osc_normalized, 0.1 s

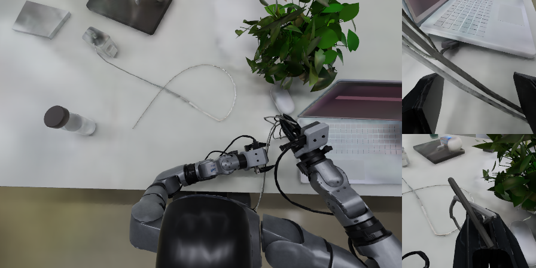R 265 -184 246, 87 41 -27, 43 -90 0, 3. L 179 -199 70, 22 -92 -31, -97 -24 3, 65. Camera 135 10 732, 17 4 -98, 3 -100 -4

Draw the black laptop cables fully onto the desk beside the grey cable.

[0.000, 0.000, 0.000, 0.000, 0.000, 0.000, 1.00, -0.003, -0.001, 0.002, -0.004, 0.005, 0.006, 0.44]
